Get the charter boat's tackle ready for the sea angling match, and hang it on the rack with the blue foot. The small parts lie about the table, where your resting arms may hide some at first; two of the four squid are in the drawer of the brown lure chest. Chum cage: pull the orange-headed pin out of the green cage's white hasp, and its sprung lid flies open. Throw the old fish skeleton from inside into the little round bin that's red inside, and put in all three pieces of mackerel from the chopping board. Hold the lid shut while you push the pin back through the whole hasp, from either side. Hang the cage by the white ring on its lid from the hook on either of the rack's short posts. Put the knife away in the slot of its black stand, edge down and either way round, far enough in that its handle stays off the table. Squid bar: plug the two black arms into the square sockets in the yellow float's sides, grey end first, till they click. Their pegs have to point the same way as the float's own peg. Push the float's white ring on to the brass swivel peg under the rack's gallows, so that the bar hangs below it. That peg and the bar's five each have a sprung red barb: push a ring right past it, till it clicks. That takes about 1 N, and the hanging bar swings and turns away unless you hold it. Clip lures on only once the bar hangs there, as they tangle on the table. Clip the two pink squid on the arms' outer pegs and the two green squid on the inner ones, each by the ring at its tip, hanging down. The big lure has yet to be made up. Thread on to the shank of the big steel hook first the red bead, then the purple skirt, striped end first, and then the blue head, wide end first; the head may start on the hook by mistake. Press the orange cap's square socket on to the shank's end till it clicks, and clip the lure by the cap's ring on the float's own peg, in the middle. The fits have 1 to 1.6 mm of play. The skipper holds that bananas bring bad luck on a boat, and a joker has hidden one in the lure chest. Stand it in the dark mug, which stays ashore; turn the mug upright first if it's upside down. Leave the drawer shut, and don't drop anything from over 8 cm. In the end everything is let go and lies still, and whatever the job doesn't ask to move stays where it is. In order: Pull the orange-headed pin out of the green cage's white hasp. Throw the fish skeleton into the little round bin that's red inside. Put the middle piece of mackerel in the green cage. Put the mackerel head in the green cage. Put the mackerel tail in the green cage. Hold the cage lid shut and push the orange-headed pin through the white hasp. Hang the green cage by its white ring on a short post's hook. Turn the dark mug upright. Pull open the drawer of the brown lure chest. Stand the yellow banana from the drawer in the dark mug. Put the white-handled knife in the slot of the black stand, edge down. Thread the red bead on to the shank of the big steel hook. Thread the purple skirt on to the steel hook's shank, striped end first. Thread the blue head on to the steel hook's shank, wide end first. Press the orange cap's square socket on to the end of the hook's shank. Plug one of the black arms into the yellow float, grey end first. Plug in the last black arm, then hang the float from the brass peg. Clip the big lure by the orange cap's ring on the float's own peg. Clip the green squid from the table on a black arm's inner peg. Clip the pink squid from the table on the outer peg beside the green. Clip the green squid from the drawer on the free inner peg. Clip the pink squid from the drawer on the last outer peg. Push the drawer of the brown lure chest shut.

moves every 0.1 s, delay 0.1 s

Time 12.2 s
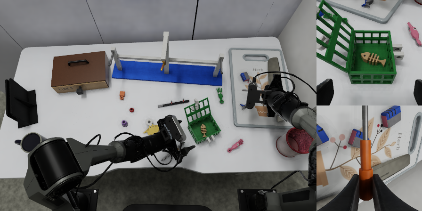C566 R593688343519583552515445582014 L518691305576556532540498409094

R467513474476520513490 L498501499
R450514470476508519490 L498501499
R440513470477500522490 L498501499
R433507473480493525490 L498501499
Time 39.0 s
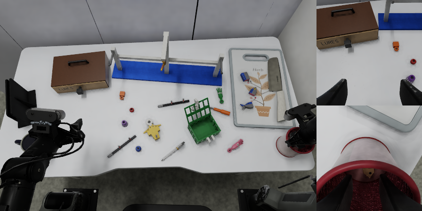C566 R610693297500600500594500535030 L427655308510566575599499488061

R499458504
R494457516503500500510
R489461527505501501510
R481467544507503502505
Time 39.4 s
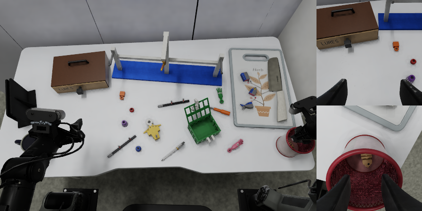C566 R610681301501600501593498537039 L427655308510566575599499488061

R475472556509504503500
R470479564509505505500
R469483566509505505500
R469492565508505505500
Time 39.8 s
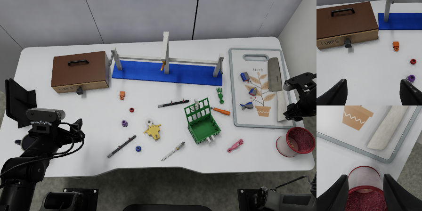C566 R602674321500599511594497534039 L427655308510566575599499488061

R470499564508505505500
R471511563508505505500
R473519564509505504500
R473525566511505504500
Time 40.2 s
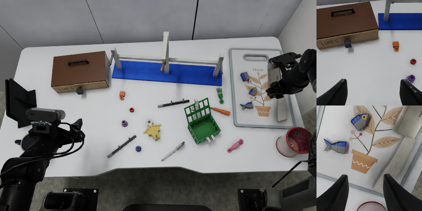C566 R594677338497599515595499531039 L427655308510566575599499488061

R474527567511505504500
R477523558510504503500
R480518550510504503500
R486510538508503502500
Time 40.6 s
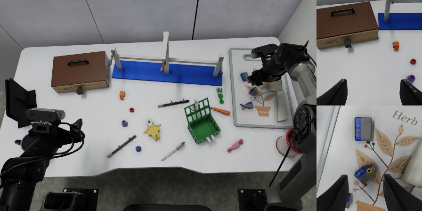C566 R585690358495597523596499527039 L427655308510566575599499488061

R490504530507503502500
R494499520505502502500
R496495513505502502500
R497493509504502502500
